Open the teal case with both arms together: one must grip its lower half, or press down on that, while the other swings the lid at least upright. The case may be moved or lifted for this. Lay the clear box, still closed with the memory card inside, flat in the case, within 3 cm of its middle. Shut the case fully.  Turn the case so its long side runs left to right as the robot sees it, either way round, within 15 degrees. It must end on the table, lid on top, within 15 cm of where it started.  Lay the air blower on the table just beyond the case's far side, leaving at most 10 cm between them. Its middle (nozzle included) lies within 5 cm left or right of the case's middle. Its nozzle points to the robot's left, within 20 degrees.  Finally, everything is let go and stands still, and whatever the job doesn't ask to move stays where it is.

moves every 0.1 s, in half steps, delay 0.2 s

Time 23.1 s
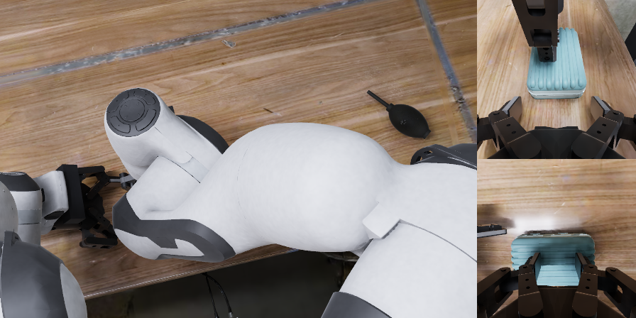C572 R466743319500600500597500524044e537605264 L449750312572567518524500403085e443607250

hold
hold
hold
hold
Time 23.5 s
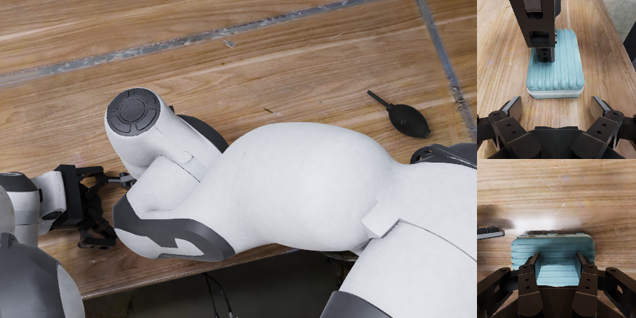C572 R466743319500600500597500524044e537605264 L449750311572567518524500403085e442607250

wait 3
R502484501 L490486497
R506468502 L479474494
R533464509500494500540 L466456481496500514500
R560472514499490502540 L460450471491500525500
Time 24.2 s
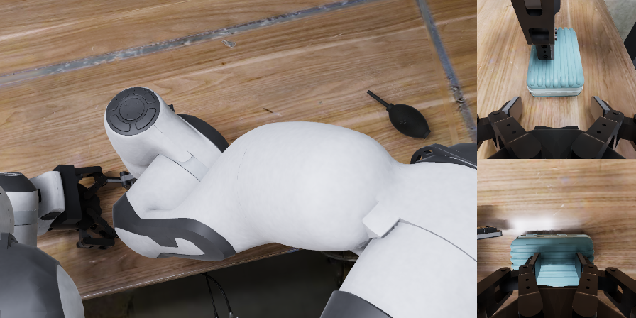C572 R467741320501600500597499524044e538604263 L447748311571568518524500403085e443604246

R599490524499486502538 L456442462490500539500
R614494530499482502530 L453440459489502543500
R622492532499480502521 L446438455488500544500
R619490533499480504512 L448438455486500544500
